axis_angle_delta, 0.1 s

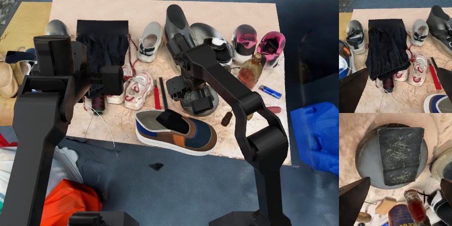R 438 -63 82, 27 -19 -94, 94 25 22, 86. L 355 228 289, 77 0 -64, -2 -100 -2, 85. Camera -11 42 803, 45 -2 -89, 0 -100 2

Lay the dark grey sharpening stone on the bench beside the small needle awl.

right position: 0.6 0.0 -1.0; rotation: -0.40 0.92 0.00 4.0
left rotation: 0.01 -0.71 0.71 0.1
